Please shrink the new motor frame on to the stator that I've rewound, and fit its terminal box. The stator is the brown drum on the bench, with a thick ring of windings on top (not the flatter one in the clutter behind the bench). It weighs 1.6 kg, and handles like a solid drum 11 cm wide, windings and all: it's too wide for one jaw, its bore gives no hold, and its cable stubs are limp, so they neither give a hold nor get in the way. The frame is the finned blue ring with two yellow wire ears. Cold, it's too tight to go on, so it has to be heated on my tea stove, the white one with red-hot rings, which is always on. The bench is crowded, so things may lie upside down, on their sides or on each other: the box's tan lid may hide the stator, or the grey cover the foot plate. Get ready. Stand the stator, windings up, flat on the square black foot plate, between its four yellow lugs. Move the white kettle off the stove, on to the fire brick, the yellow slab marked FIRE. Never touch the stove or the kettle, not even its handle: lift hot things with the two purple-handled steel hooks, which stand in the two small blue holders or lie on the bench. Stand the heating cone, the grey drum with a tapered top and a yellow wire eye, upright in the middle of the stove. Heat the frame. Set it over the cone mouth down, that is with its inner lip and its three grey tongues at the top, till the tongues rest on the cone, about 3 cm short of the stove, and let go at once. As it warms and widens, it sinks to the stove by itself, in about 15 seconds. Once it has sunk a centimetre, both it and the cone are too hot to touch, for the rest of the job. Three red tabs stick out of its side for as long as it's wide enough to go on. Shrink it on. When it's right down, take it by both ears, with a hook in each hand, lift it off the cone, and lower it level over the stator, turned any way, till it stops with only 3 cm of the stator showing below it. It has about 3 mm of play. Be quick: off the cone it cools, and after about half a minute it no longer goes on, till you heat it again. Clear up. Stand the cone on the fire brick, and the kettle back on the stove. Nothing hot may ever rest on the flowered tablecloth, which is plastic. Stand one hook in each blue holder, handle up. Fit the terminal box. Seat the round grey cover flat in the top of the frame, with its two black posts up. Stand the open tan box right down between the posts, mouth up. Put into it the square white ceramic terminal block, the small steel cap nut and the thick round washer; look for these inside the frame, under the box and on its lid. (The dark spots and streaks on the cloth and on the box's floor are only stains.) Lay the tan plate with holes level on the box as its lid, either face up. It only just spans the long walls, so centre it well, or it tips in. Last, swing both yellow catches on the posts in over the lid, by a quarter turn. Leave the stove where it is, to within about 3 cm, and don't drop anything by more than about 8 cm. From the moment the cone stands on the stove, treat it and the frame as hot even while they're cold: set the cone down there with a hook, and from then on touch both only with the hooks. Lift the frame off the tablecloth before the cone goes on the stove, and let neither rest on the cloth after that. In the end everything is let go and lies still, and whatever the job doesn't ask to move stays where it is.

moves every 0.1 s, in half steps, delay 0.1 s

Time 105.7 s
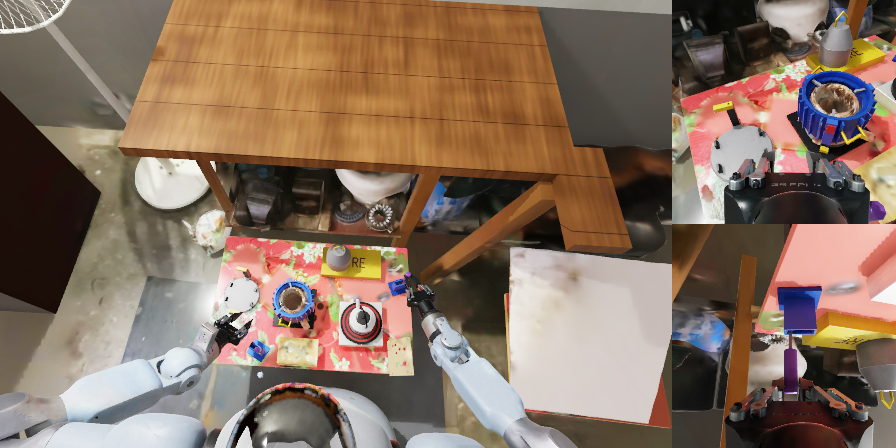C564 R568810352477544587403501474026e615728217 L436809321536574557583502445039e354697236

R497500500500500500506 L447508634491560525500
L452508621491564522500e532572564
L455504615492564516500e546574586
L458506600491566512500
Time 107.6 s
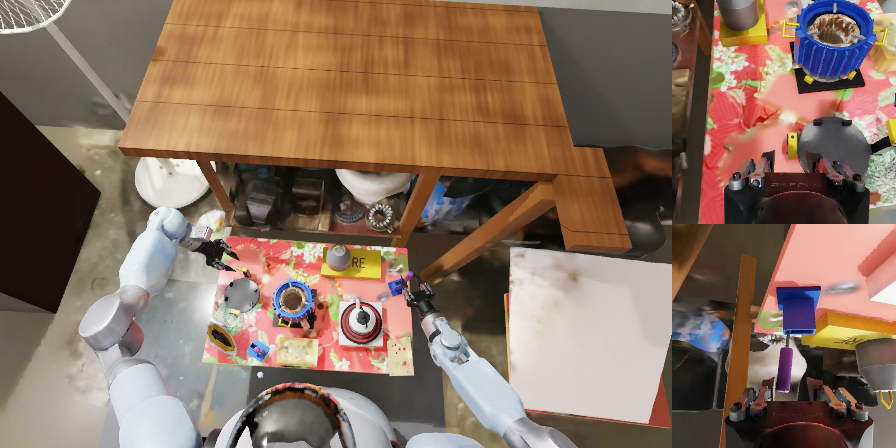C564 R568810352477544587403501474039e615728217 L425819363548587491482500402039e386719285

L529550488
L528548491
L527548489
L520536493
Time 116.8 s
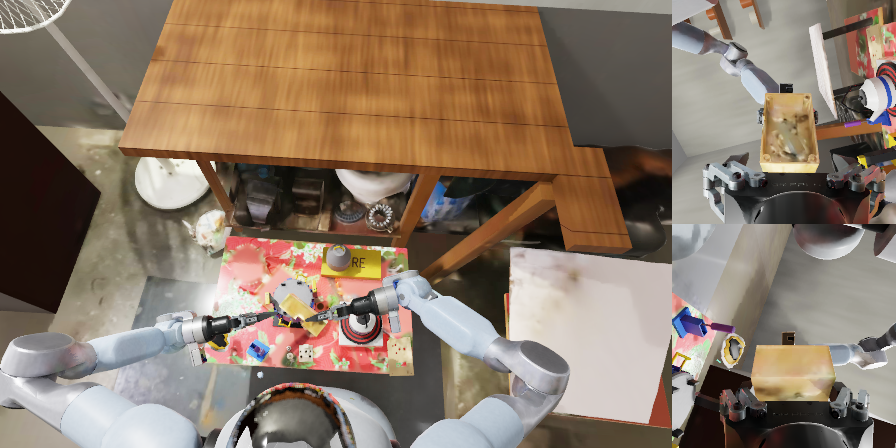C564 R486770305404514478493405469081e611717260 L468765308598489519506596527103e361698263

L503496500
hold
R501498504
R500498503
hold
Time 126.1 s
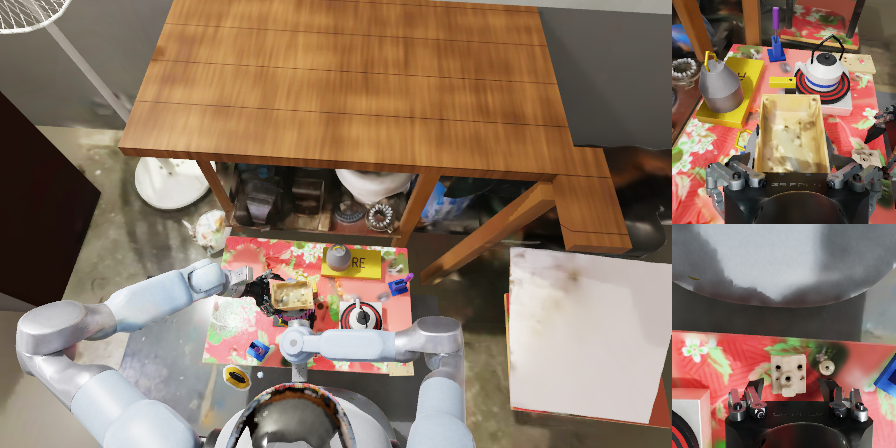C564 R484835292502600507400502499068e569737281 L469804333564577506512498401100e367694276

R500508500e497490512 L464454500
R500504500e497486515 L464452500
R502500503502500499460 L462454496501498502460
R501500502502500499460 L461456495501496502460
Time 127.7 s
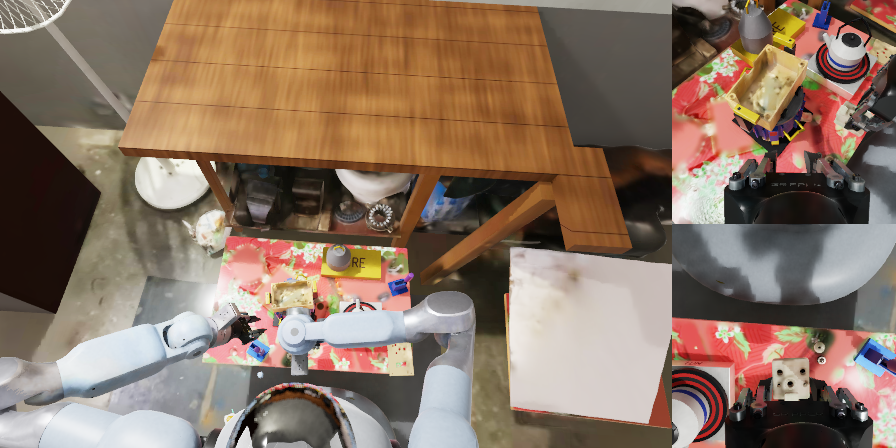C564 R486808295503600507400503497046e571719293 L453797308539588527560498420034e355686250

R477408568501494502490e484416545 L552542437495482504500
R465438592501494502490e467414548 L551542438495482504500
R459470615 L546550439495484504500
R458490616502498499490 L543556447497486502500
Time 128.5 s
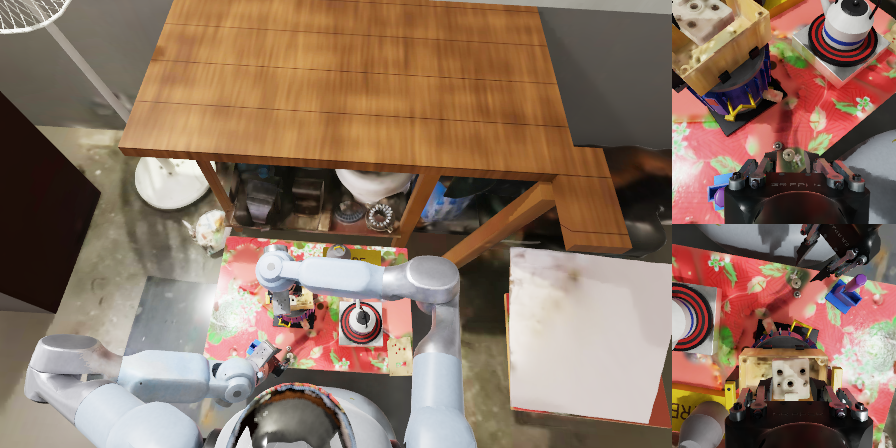C564 R472791328501600507401502488046e557699305 L467819290528590532576499435034e367710266

R503520508 L495572496
R499508498e492478506 L495556496
Re495474506 L499530498e505520491
R501498504 L499512498e500510490
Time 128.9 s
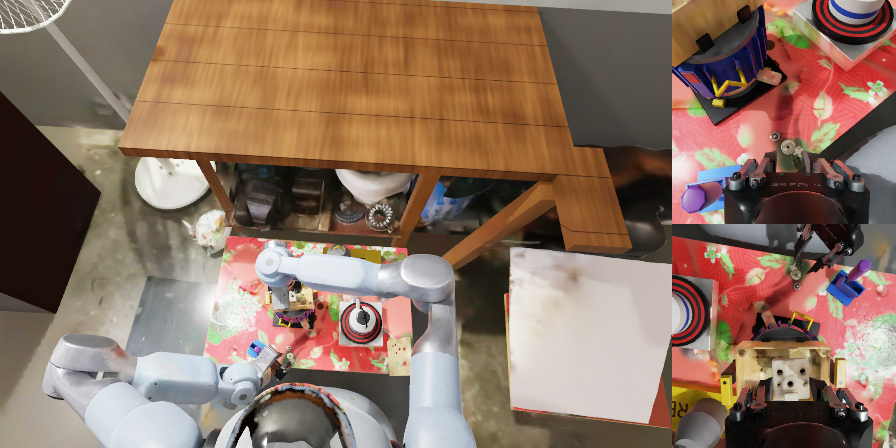C564 R472794331501600507401502489046e555698306 L467832289528591531576499435034e370716267

hold
hold
hold
hold
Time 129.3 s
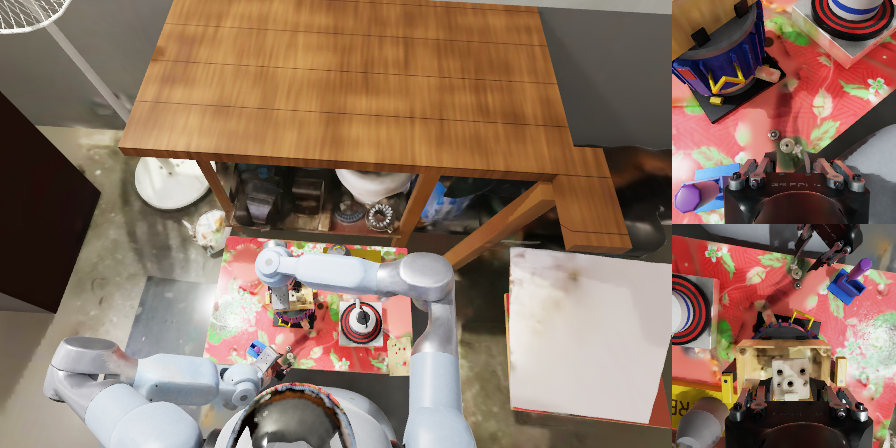C564 R472794331502600507401503489046e555696306 L467832289528591531576499435034e370717266

hold
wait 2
R499520498500504500490
R499538496500506500490
R502554493
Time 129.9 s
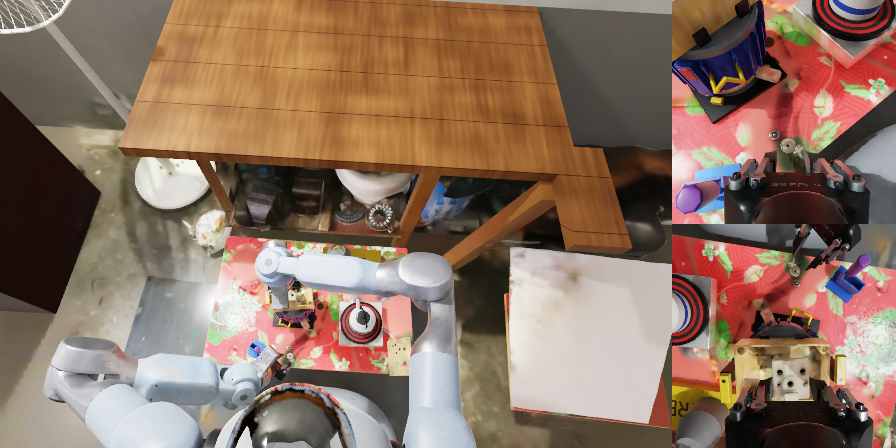C564 R471796331502600508400502491046e554697306 L467832289528591531576499435034e370717266

R502556496
R500544497 L501512504
R500534497 L502522509
R500518500 L509528511
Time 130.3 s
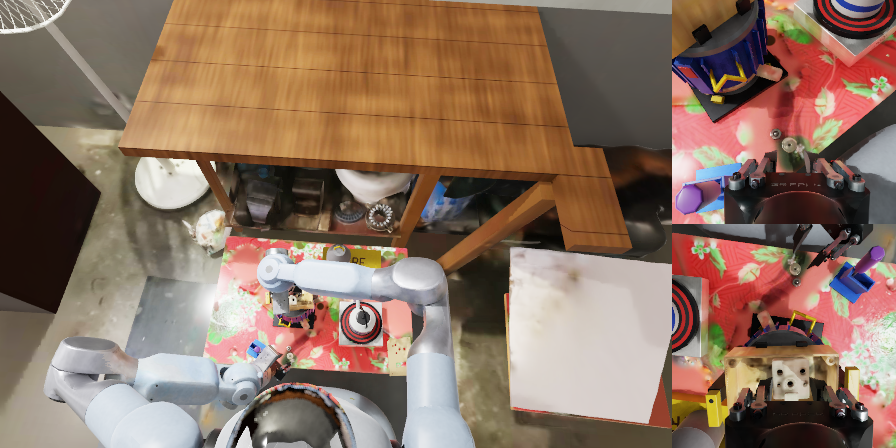C564 R471805331502600508400502492046e552702305 L467834290527591531576499435034e371718267

R503508498 L513530513
R500502497500500500514 L512522509
R500502497500500500509 L508514507
R500502497500500500507 L507506502
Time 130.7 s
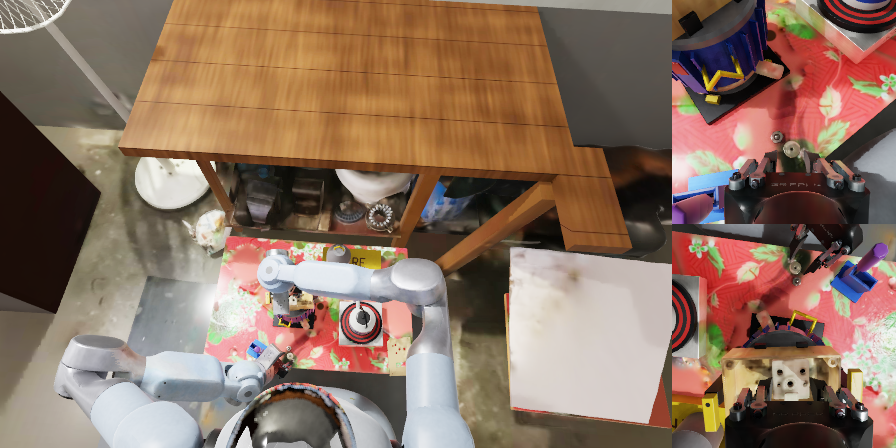C564 R471807331502600508400503492050e552702305 L468839292527591531576499435034e373720268

L503506500
R500500500 L500500500
R500500500 L500500500
hold
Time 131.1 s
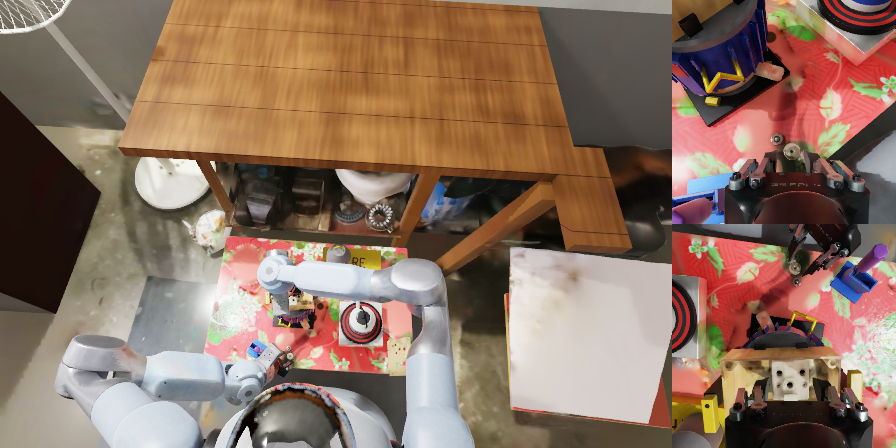C564 R471807330502600508400502492054e552703305 L468839292528591532576499435034e373720268

hold
L499502498
L500506497
L500504497500500500466
L500504497500500500466
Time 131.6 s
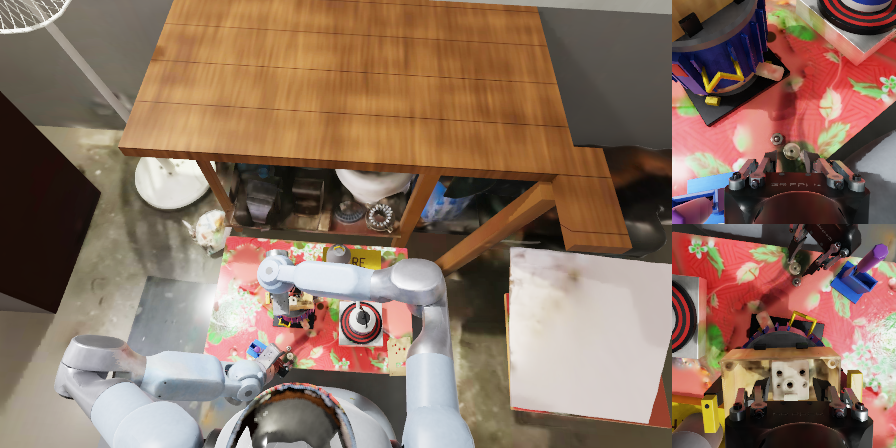C564 R471807330502600507400502492054e552703305 L468839292528591531576499435029e373720268

L497504500501500502477
L497504500501500502481
L497504500501500502481
L497504500498500501481
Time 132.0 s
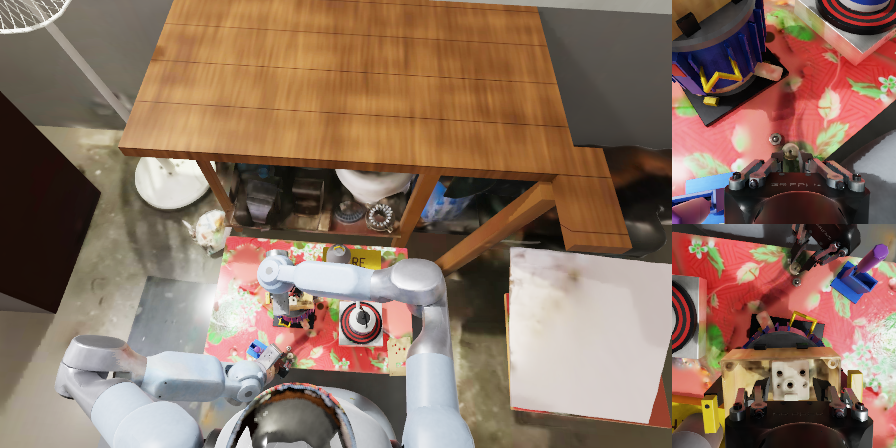C564 R471807330502600507400503492054e552703305 L468839292528591531576499435020e373720268

L497472500
L497440500
L505448504
L511476504
L504496502
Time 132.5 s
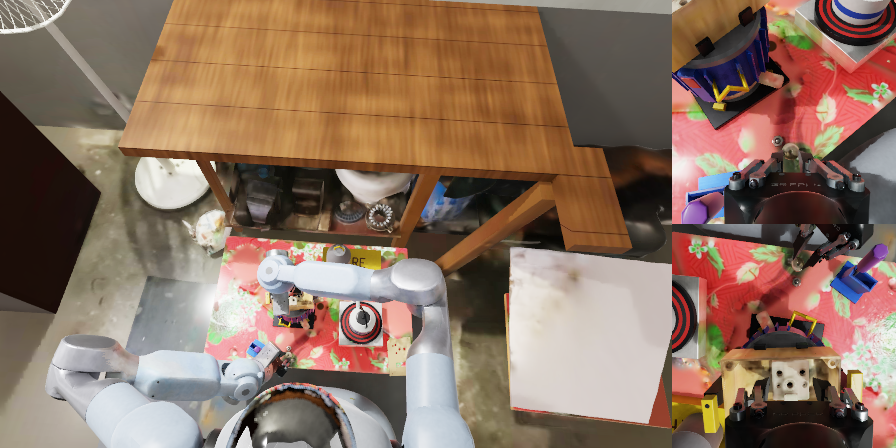C564 R471807330502600507400503492054e552702305 L468832292527591531576499435020e371717267

L502496503
L502496503
L502498503
L501498502
hold
R499478498 L503498500
R499456496
R495430496 L510472510
R496418495 L519444521
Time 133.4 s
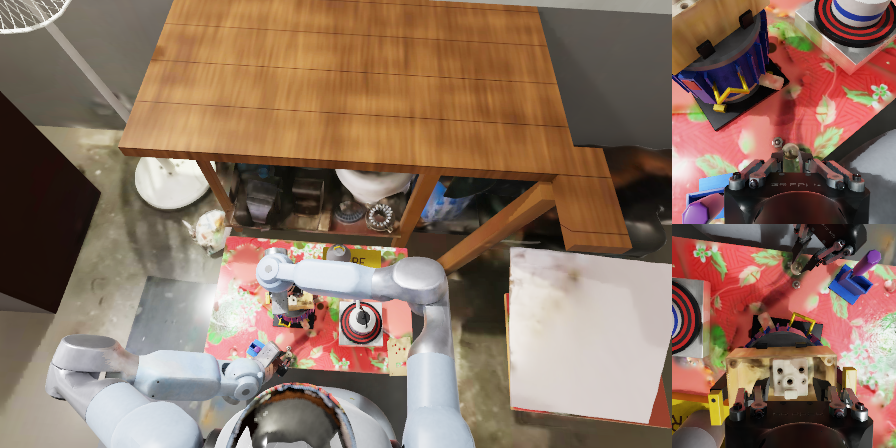C564 R471802330502600507400503492054e555700305 L468831292527591531576499435020e371716268

R526418478502502519540 L523412540502504499490
R558426460504506538540 L522398549503506500490
R600446440503512553536 L520392565503510500490
R603456418502514564517 L521396570502516499490
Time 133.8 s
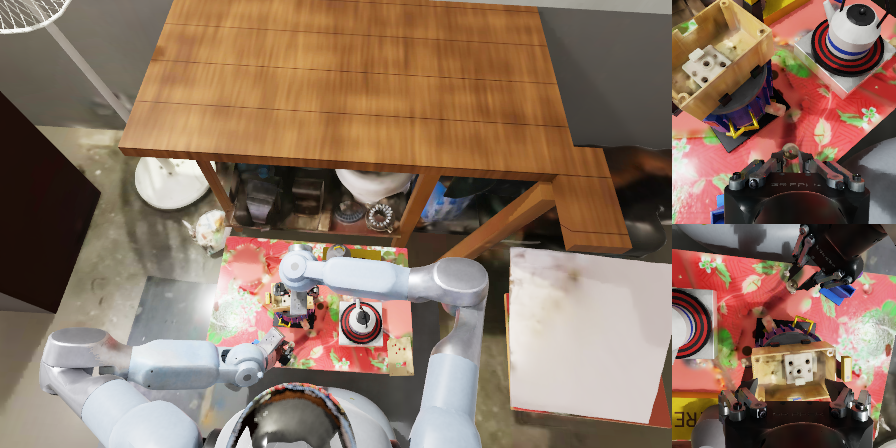C564 R480787326485598510401485497088e576695299 L472815299527592529574499433020e369710270

R611480412492538562506 L517404585503528500490
R599494416481556557500 L518412589502536503490
R582508432474568548500 L518424599502548503490
R573518447469574539500e574506344 L523436596501560504490e550346598
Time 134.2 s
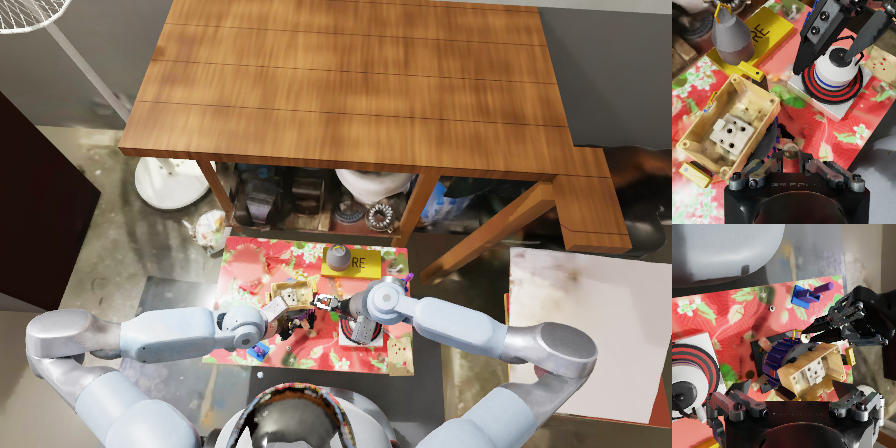C564 R501784313449585516421447529099e616697265 L477797312534592520556498417020e370697278

R559522455468576534500e547502371 L506462594505564506490e555372581
R561530458466578531500 L504482588507566502490
R559534459466576531500 L501522567503562500490
R562538460468578530500 L503542563502560499490
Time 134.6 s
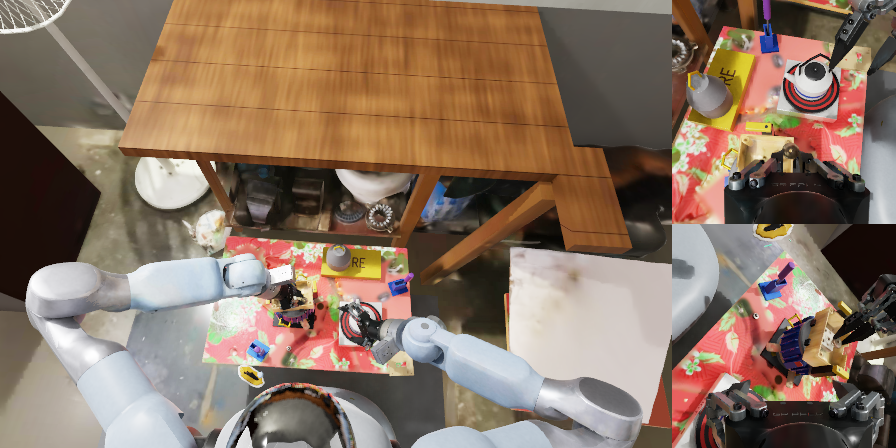C564 R513789304441575530466444575099e627696239 L483790327540592504511499401020e380677293

R565544460468580527500 L495564539500538500490
R564548456467578526500 L491570527501514502490
R566554454467578526500 L490564500
R570558456468580524500 L495548496
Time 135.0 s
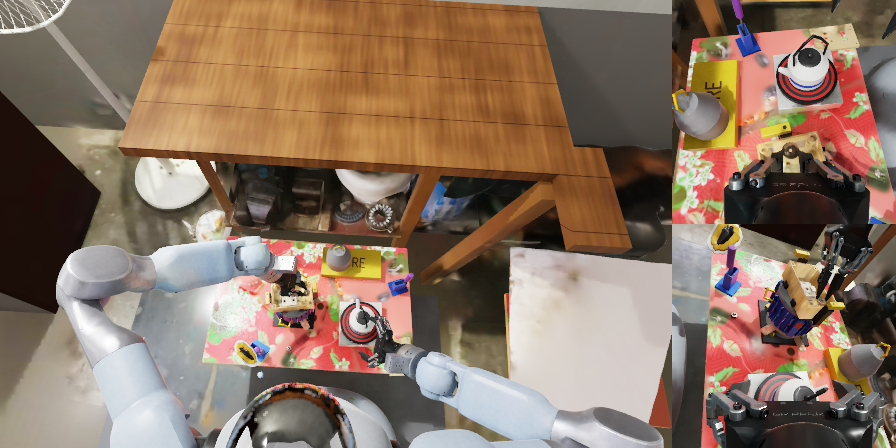C564 R525797298448572546527462589099e629692227 L484800334541591495488500401020e389677301

R573566454470582523500 L497536500
R576572454473582524500e496522475 L499532498
R581584451479582521500e493540478 L498520497
R587592453485584519500 L499510498
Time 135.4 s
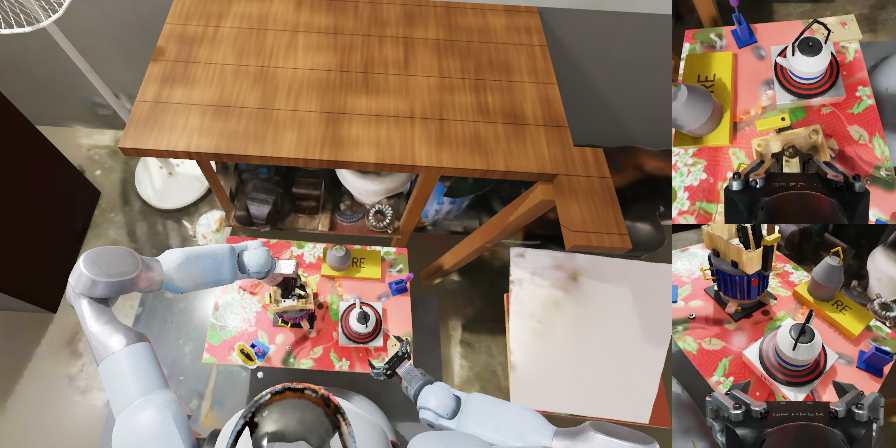C564 R540809292467574559579487561099e629695223 L484807334541591495487500401020e391681302

R592604449489584516500 L499504498501500502514
R595608450494582512500 L499504498501500502507
R559590472496550508500 L499504496498500501505
R525564503498518501500
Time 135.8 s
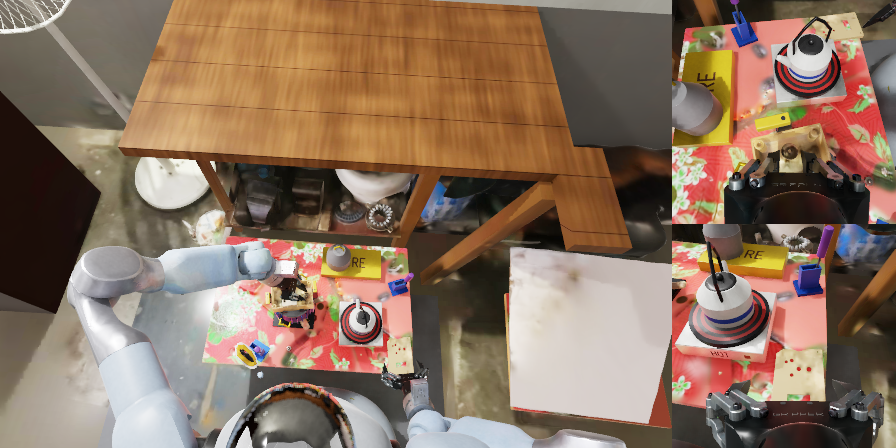C564 R556828285494575566600501509099e625707220 L484807334540591495488500401027e391681302

R510528520 L490482500
R503508510e497508492 L480462500
Re500500490 L471434505500490503500
L466420498498480504500e447466460
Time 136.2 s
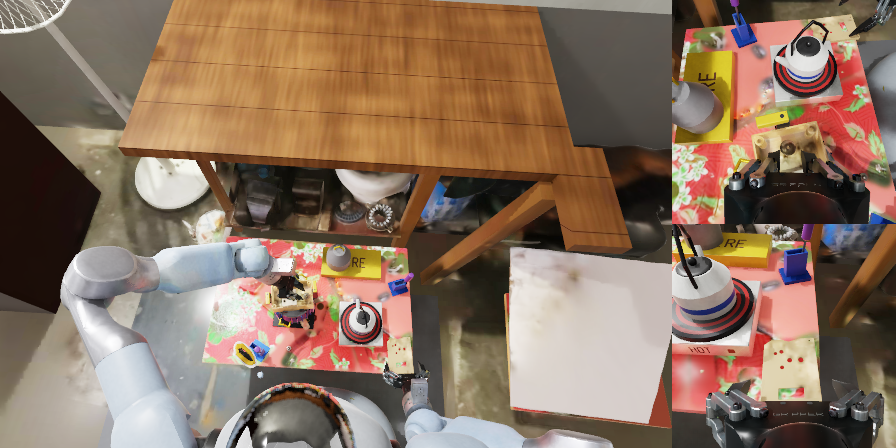C564 R559833287497575566600500504099e623713220 L481803334539592495489499401026e389678300

L481426485493456510505e449480461
L494440472488436514505
L503456458488432514500
L497468457488430514500
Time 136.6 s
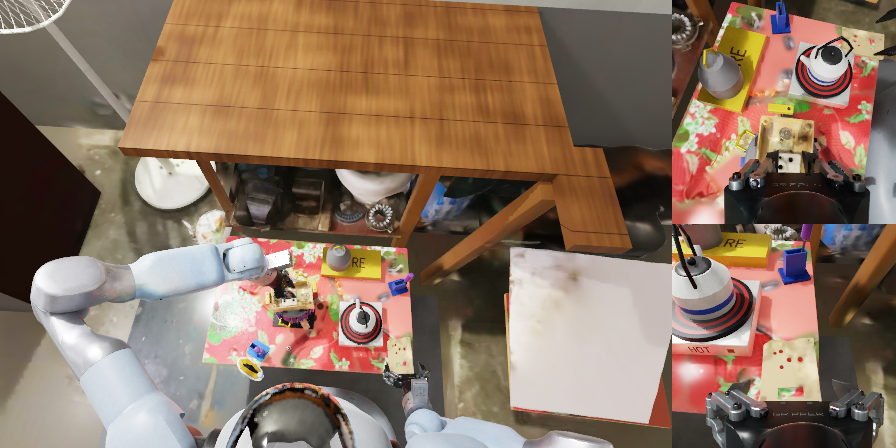C564 R559833286497575566600500504099e623713220 L476790331532595502526493404030e381674294

L482486453490426520500e528440516
L477496447491420522500e524472514
L478516431493418518500
L479530423495418516500
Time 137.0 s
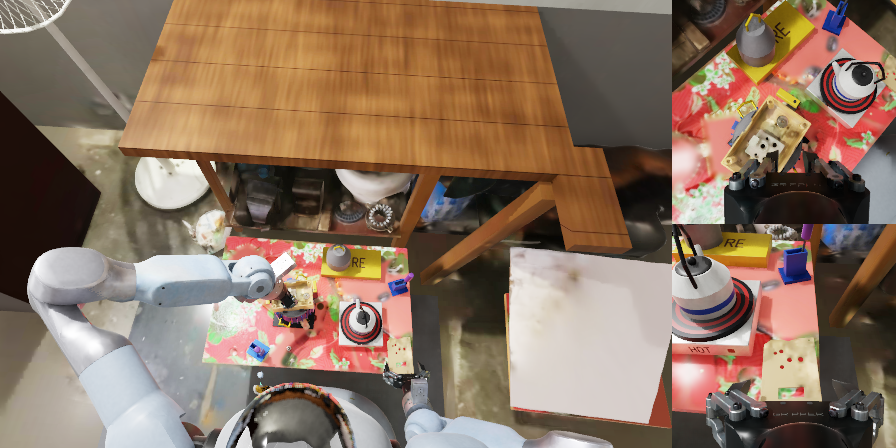C564 R559833286497575566600500504099e623713220 L474788324520597511571493429031e385667297

L481562406494428512500
L487582404499438508500
L485610405496458505500
L487624414497476502500
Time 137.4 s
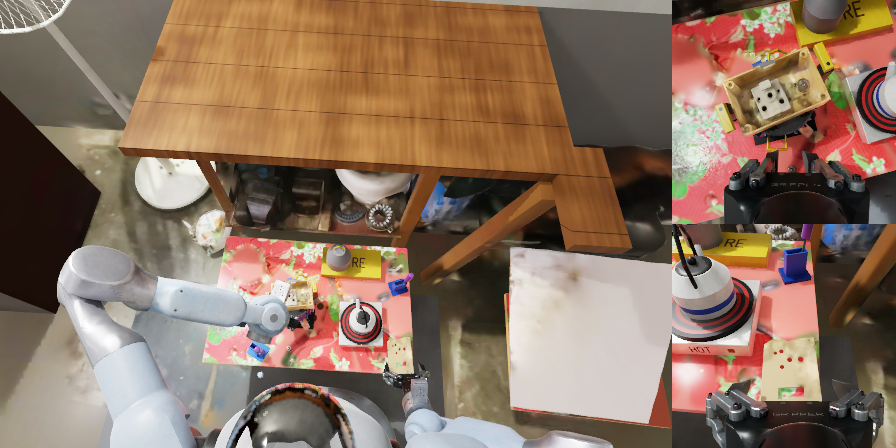C564 R559833286497575566600500504099e623713220 L469801309506598517596499473031e390679301

L483634435497488502500e515618493
L486638443497494502500e513618485
L489608466497494502500
L495574484
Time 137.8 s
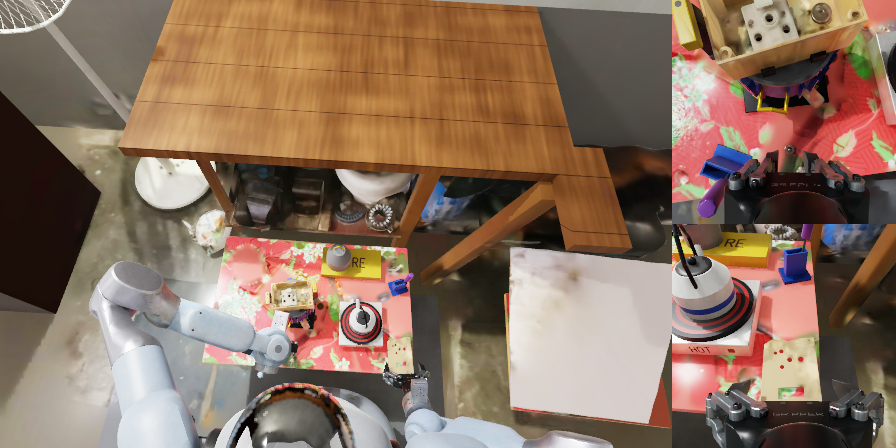C564 R558833286497575566600500504099e623713220 L467825297503599517598500482031e394698301

L500534503
L498512501
hold
hold
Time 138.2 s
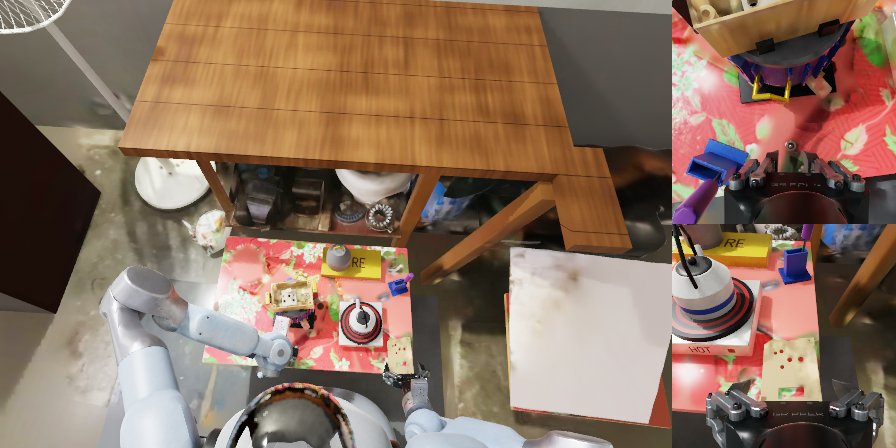C564 R558833286497575566600500504099e623713220 L466832296502599516598500482031e397704301

L502522503
L503544508
L501540504
L497524502
L500510500
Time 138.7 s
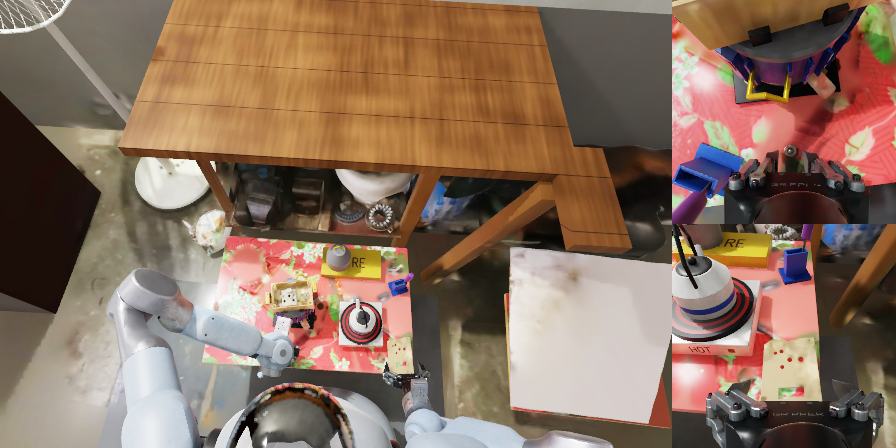C564 R558833286497575566600500504099e623713220 L467838297503599516598500482031e399707301

hold
L500502500500500500469
L500500500500500500469
L500500500500500500480
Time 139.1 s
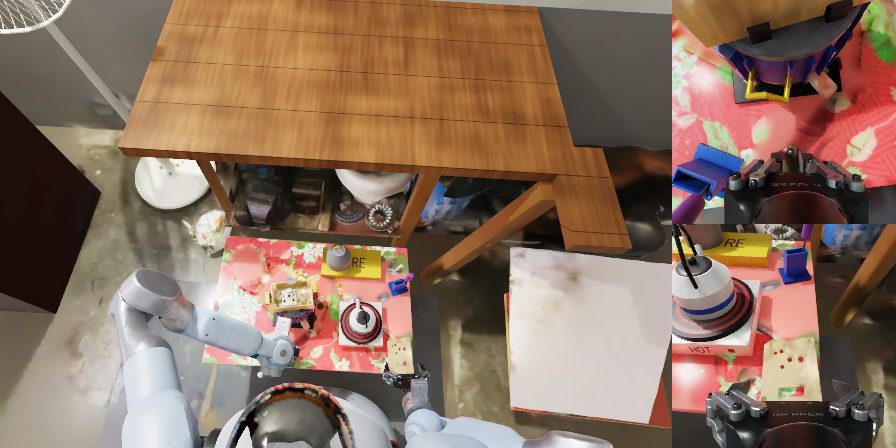C564 R558833286497575566600500504099e623713220 L467839297502599516598500482017e399707301

L500500500500500500487
L502500499500500500487
L502500499500500500487
L500470500
L498440501
L501452504e473480491
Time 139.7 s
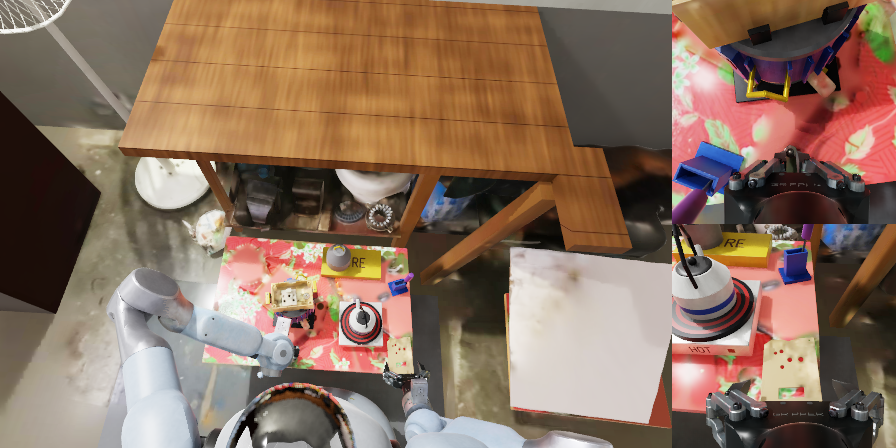C564 R558833286497575566600500504099e623713220 L467836296502599516598501482013e398707301

L504480502e483498491
hold
hold
hold
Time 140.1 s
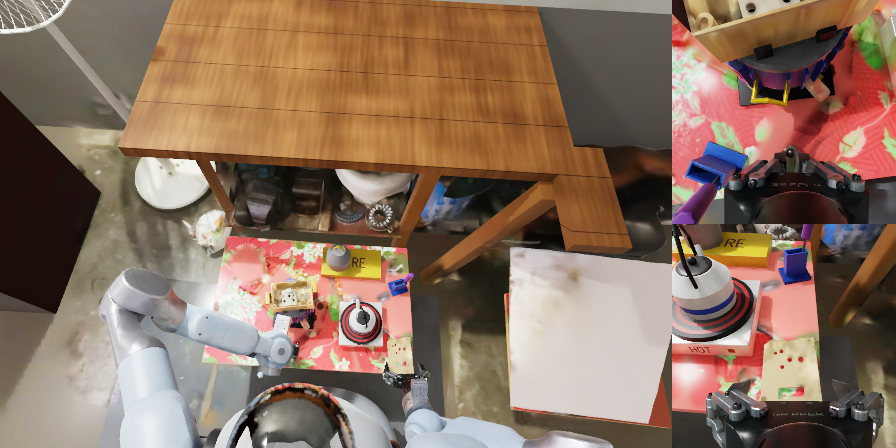C564 R558833286497575566600500504099e623713220 L467832297503599516598500482013e395704300

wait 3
L505446509500494493490
L507394520500488487490
L515364536503486485490
L520364535503486485490e434452460
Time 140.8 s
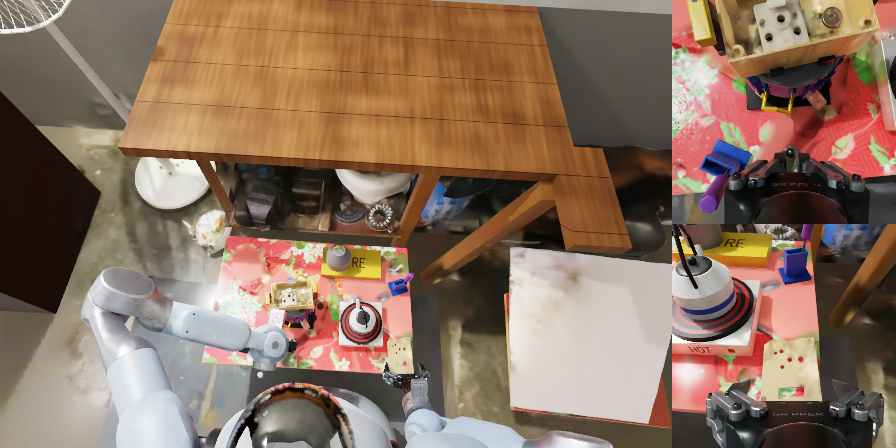C564 R558833286497575566600500504099e623713220 L467819298506599516599496488013e389698297

L524376557508488484490e444464460
L529388574509488483490
L530418598509490488490
L532444614505494494490
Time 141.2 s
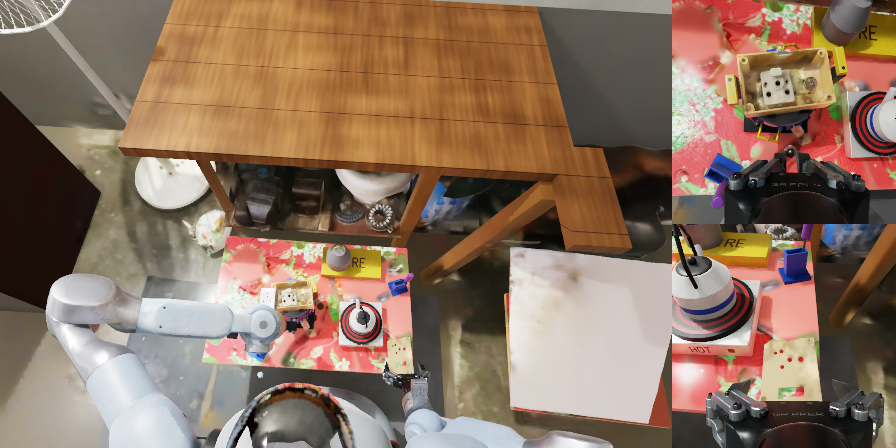C564 R558833286497575566600500504099e623713220 L471797309515597520599486497013e380690292

L532474624500496497490e528506524
L532490624497498500490e538522529
L521528590496496501490
L516552561496498501490
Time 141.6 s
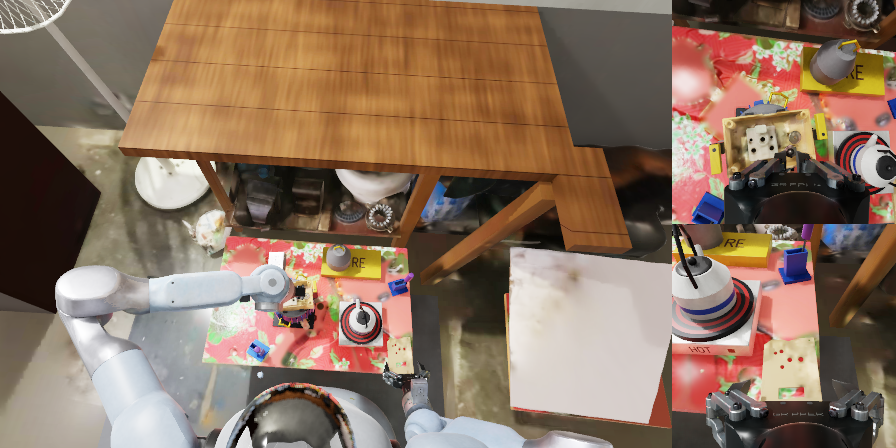C564 R558833286497575566600500504099e623713220 L477792331516597519599484498013e384690296

L507572525
L504574515e520550503
L500560500e510544497
L503538498
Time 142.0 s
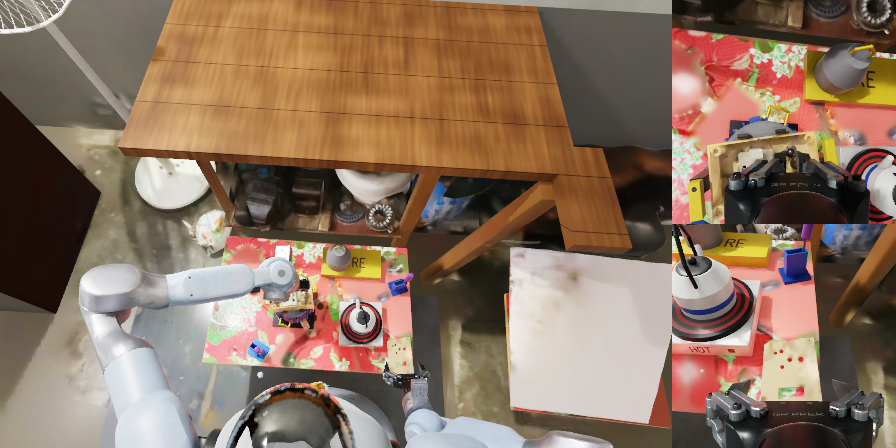C564 R558833286497575566600500504099e623713220 L479805336515597518599485499013e389696298

L504514502
L502506503
L503502500502500499514
L503502500502500499507
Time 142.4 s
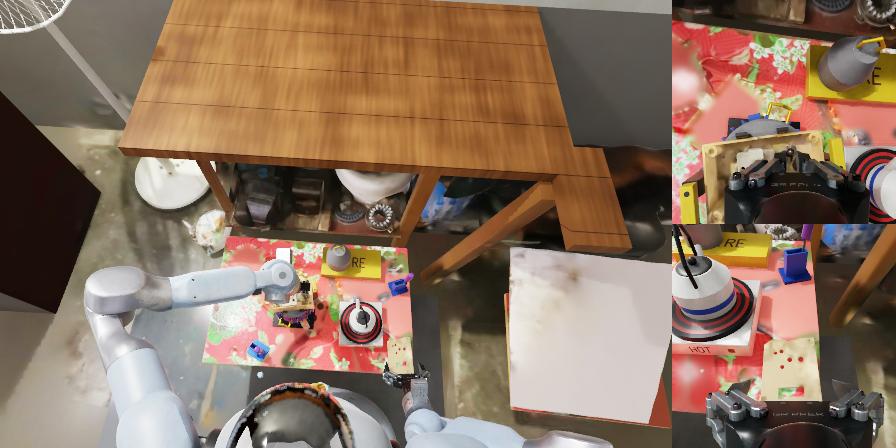C564 R558833286497575566600500504099e623713220 L479808336515597517599485499014e390699298

L503502498500500500505
hold
hold
hold
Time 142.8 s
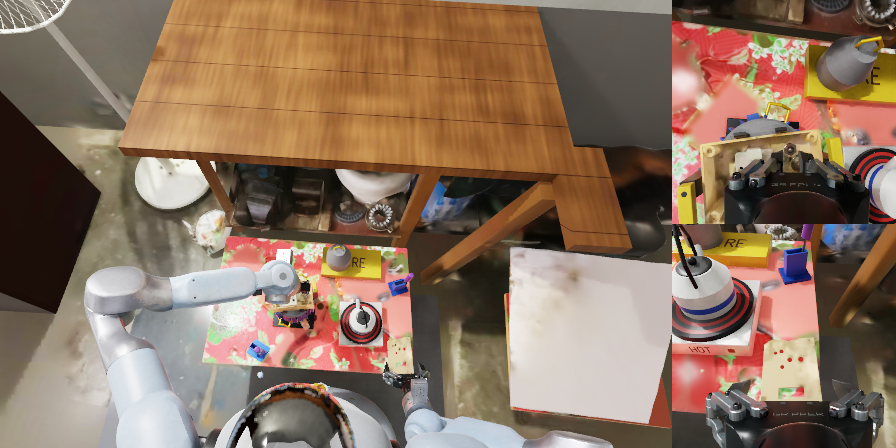C564 R558833286497575566600500504099e623713220 L479808336516597518599484499020e390699298

L496480498
L494460495
L491436492
L489424489
L458426485508524491540e422472439
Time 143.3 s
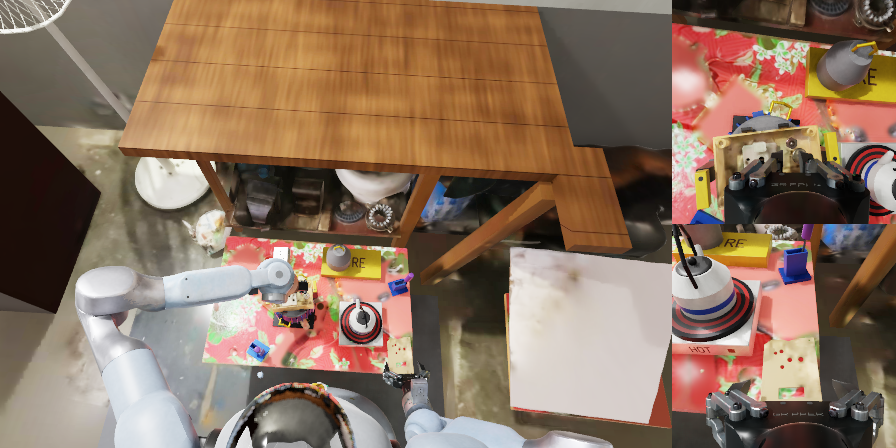C564 R558833286497575566600500504099e623713220 L477800334515597517599485500020e385695295

L429436484515546483540e387466395
L399454477518554484530
L401460473521560481511
L392466472524558482500
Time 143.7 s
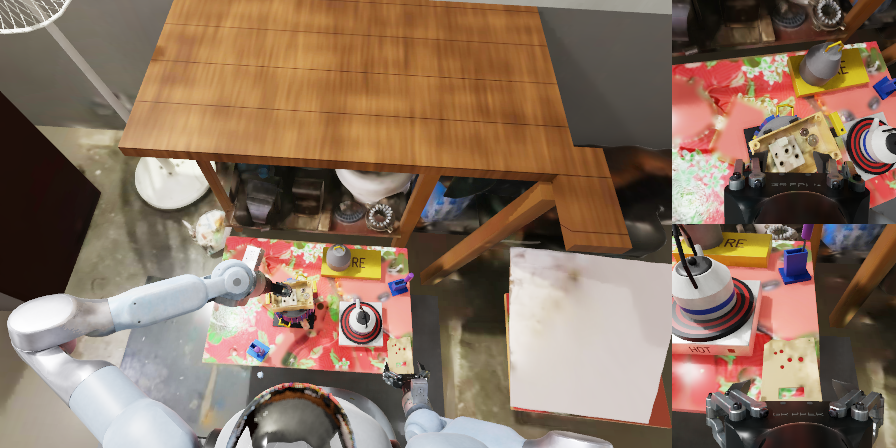C564 R558833286497575566600500504099e623713220 L463788333532592521590477464059e367688276

L387468471527556482500
L386468469532558483500e449460352
L377466471537560482500e464466361
L366466470539562482500e476472374
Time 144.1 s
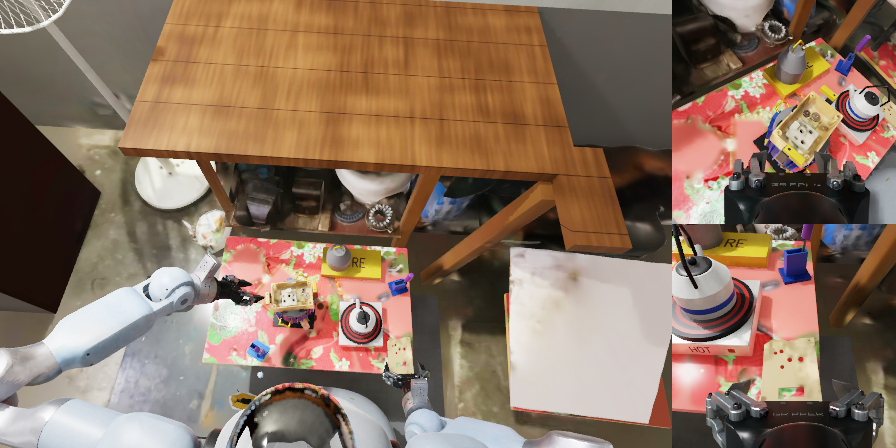C564 R558833286497575566600500504099e623713220 L446781330552582523566478428060e354681250

L361470471542558483500e487476401
L385482482534538489500
L420488491524524492500
L462492496512512496500
